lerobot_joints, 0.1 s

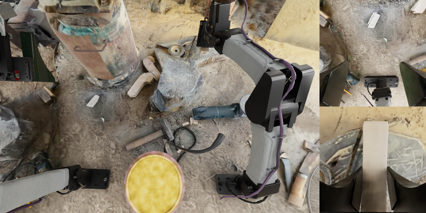R joints 13 138 118 -17 13 9, 629 -190 105, 81 -4 -58, -5 -100 1, 39. L joints 10 85 109 -86 5 10, 280 351 309, 47 -1 -88, -1 -100 0, 87. Camera 93 2 608, 35 3 -94, 3 -100 -2
{"right_j1.pos": 13.5, "right_j2.pos": 138.3, "right_j3.pos": 118.4, "right_j4.pos": -17.0, "right_j5.pos": 13.4, "right_j6.pos": 9.4, "right_grip.pos": 45, "left_j1.pos": 10.4, "left_j2.pos": 85.4, "left_j3.pos": 109.0, "left_j4.pos": -85.8, "left_j5.pos": 5.2, "left_j6.pos": 9.6, "left_grip.pos": 100}

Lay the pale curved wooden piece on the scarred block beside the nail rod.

{"right_j1.pos": 13.2, "right_j2.pos": 138.7, "right_j3.pos": 118.7, "right_j4.pos": -16.4, "right_j5.pos": 13.4, "right_j6.pos": 9.0, "right_grip.pos": 0, "left_j1.pos": 10.4, "left_j2.pos": 85.4, "left_j3.pos": 109.0, "left_j4.pos": -85.8, "left_j5.pos": 5.2, "left_j6.pos": 9.6, "left_grip.pos": 100}
